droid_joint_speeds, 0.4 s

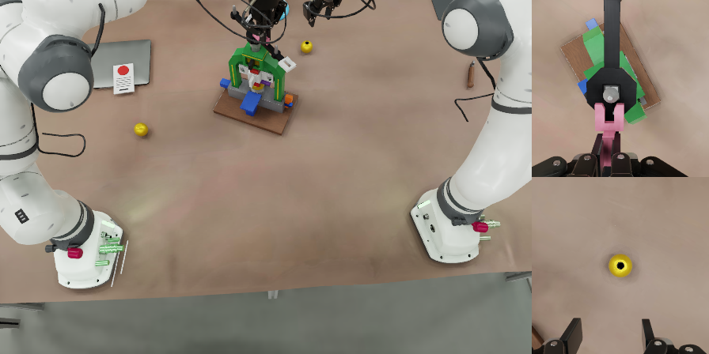R joints 30 25 -3 -98 -1 130 -1, 618 -210 200, 12 2 -99, 46 -89 4, 58. L joints -54 25 0 -77 0 102 -89, 416 -21 338, 1 -1 -100, 59 -81 1, 10. Camera -315 14 1057, 41 -2 -91, -6 -100 -1

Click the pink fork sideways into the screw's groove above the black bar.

[0.00, 0.00, 0.00, 0.00, 0.00, 0.00, 0.00, 0.36, 0.03, 0.03, 0.01, 0.05, 0.00, -0.04, 0.05, 0.99]
